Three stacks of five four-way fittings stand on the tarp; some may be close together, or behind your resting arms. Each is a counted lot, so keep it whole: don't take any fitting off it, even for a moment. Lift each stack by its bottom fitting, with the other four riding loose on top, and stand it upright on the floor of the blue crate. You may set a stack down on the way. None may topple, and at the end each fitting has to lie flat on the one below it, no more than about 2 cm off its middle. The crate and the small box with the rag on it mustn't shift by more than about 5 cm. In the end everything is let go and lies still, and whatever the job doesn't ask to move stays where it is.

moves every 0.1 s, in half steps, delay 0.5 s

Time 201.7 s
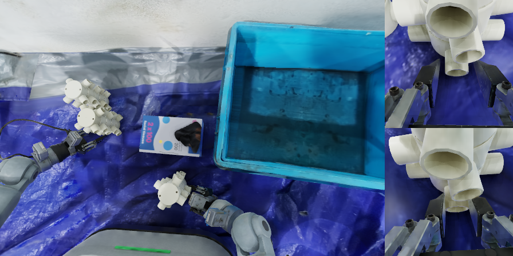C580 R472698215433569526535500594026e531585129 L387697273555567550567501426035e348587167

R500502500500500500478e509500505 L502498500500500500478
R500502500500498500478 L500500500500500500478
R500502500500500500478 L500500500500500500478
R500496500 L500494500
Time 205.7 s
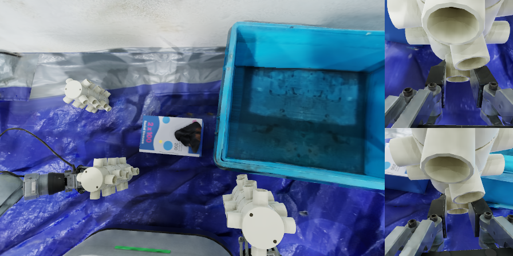C580 R522631216493565576600501509023e515531087 L415674229577563508509501400023e334573155

R588512598504554500490e473662621 L547554492499514506490
R587520596504554502490e485646640 L536550497498508504490
R588542586500554500490 L516550495
R586552580502556502490 L508544495500502502490
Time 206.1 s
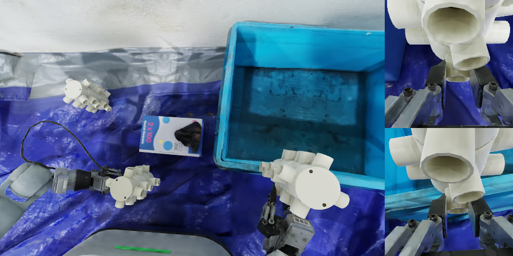C580 R542630232524565572595499469023e510552094 L433679225576564493490502401023e342581163

R585570566500554504490e489582662 L502538496
R586578558498554502490e511560658 L502532496
R587586548496552502490 L500524498
R581592547496550504490 L500520496
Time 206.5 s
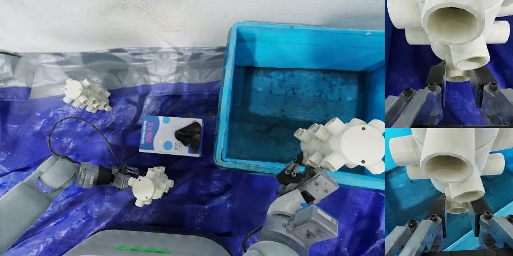C580 R561634250551565557575499434023e504582118 L442689224573567487481501402023e350588169

R578600535496550504490 L502514496
R571604533496548504490e556498643 L502510496
R563606526496542504490e574486630 L500506496
R562600522494536503490 L502504498
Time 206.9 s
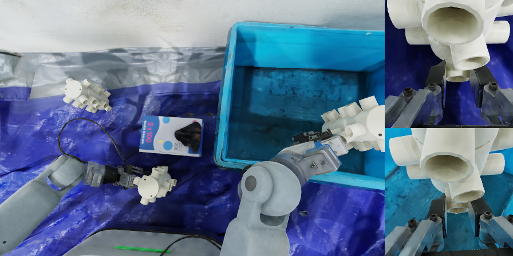C580 R578648262568566533543501410023e501598150 L443696224573567487481501402023e354590171

R540602516494526505490 L502502498
R529598511496518504490 L502502496
R516584500496512502490e543466576
R506570495494506501490e538466565
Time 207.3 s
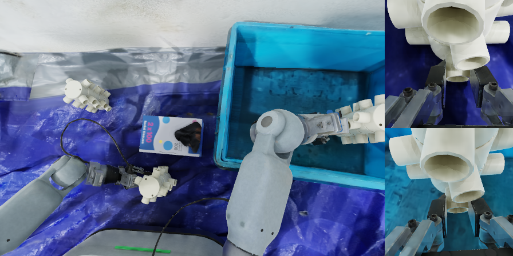C580 R594667269573568508508503400023e506601180 L443698224573567486481501402023e355591172

R504548498
R500540498
R502526498
R502516496
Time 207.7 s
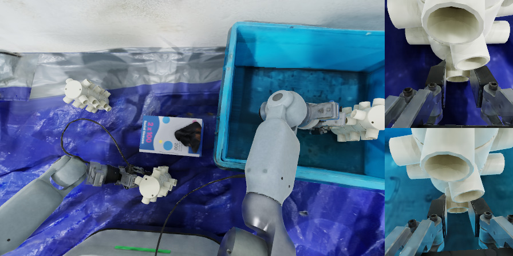C580 R602686273572570494490503401023e515595202 L443698224573567486481501402023e355591172

R500508498
R500506498
R500506496498498502538 L500502500498500500537
R498506496498498502538 L500502500498500500537
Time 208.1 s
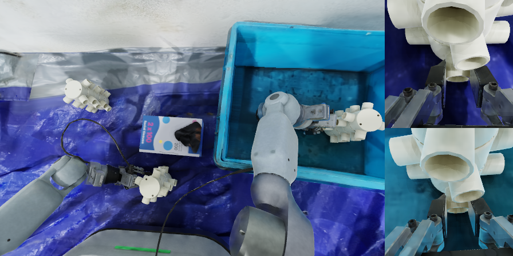C580 R603696273572569492488501401023e520589212 L443698224573567486480501402023e355591172

R497506492498500500532 L498500502500500500532
R497506492498500500513 L498500500500500500512
R498504496
R498504496
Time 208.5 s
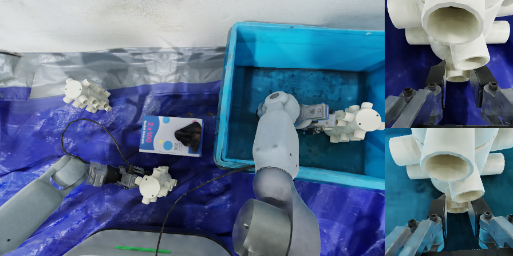C580 R603697274572569492488501401025e521587216 L443698224573567486481501402025e355591172

R498504496
R498504496
R498504496
R498504496
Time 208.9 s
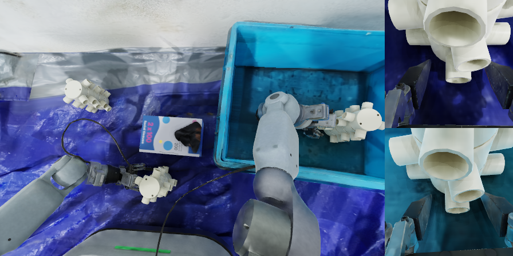C580 R604697273572569492488501401059e521587215 L443698224573567486481501402058e355591172

R498504496
R498504496
R498504496
R498504496
R498504496
R498504496
R498504496
R498504496
R498504496
R498504496
R498504496
R490488497 L494492501
R480472498 L488482501
R465438509502494500500 L475462508
R458410518504490498500 L467444511500498500500
R449396515508480497500 L446436523502490500500
R443392509506470499500e496534370 L434436528502484498500
R437388496504458502493e520524349 L419446536502478500494
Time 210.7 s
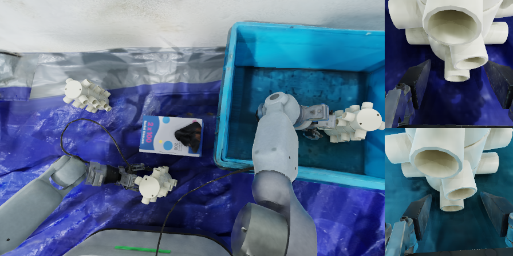C580 R602696272571570490488499401060e520590211 L442697224573567486481500402058e354590172

R434380500506446499493 L413452540502474500494
R422380487506440501495 L408460543500472500495
R416378480504432502500e569470337 L406466545500470502500
R415382468504430500500e601442338 L404472549502466502500
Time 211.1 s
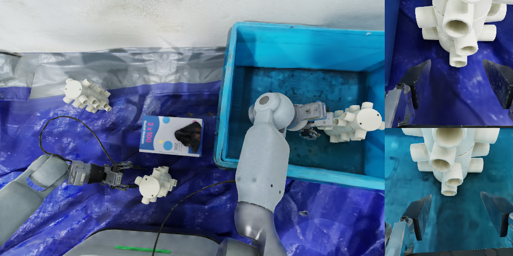C580 R591682272570571497498498400060e513598192 L433687227574567489486500401058e346585168

R410386460502426500500 L404474547500466500500
R402400445502426500500 L404480547500466502500
R405406435504428498500 L401486554500464502500
R402428417502428498500e629314381 L402488551500462500500
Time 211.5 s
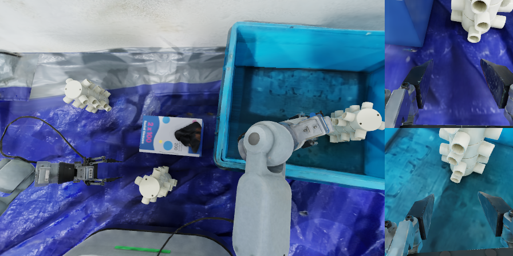C580 R576661269563573524537499407053e519598161 L414677235575567504505500400053e336576162

R401442409502428498500e624286408 L399490554500462502500
R398464401500428498500 L403496559498462502500
R400480399500430498500 L408502567498462502500
R404500403500430498500 L419512576500464502500
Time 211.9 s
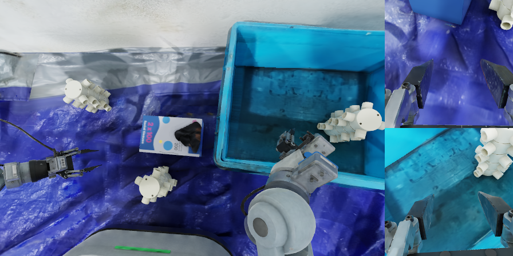C580 R558641259542573554579501438053e539580130 L395672246571566522529501404053e331569157

R407516406498428500500 L425518583502464500500
R412544420498430500500 L446526583502468500500
R417562433500430498500e550486560 L461534578500474500500
R417582450500430500500e556530583 L490538563500484500500
